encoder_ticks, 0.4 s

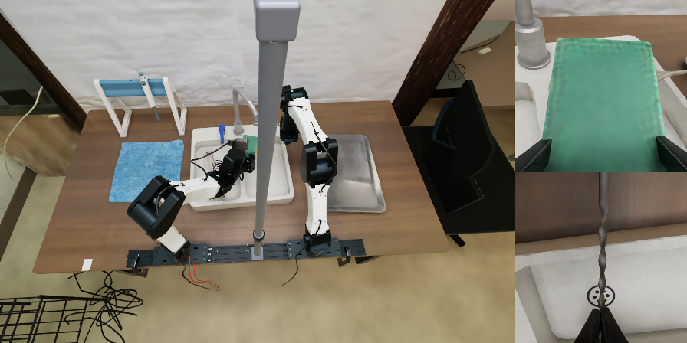R joints 10 123 118 -86 1 106, 403 -177 161, -1 -2 -100, -100 9 1, 4. L joints -41 92 42 23 -16 -19, 362 -12 151, 82 -37 -44, -32 -93 18, 57. Camera -183 -19 999, 48 -3 -88, -5 -100 1
2166,3444,3394,1066,2056,3250,4,1576,3093,2529,2306,1872,1827,57

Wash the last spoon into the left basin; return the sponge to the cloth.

2166,3444,3396,1064,2045,3244,0,1547,3123,2564,2253,1857,1815,16
